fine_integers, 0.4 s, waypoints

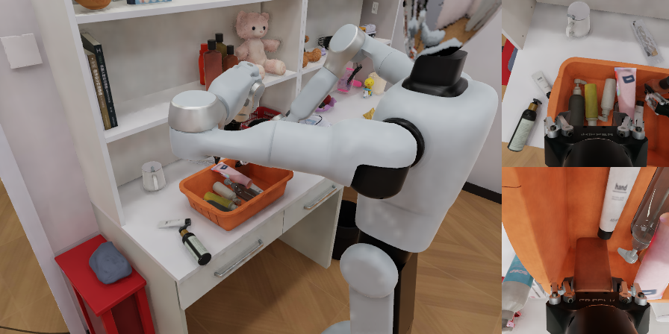R 650 -161 88, 69 0 -72, 0 100 0, 62. L 556 43 242, 33 -2 -94, 5 -100 3, 75. Camera -159 778 835, 54 -66 -53, -78 -63 0
65036,-16096,8792,49,23767,-16,6174,55563,4263,24166,30710,854,5205,7530

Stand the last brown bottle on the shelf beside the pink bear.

64610,-16087,16458,44,23694,-20,3766,55569,4275,24165,30704,840,5205,7382
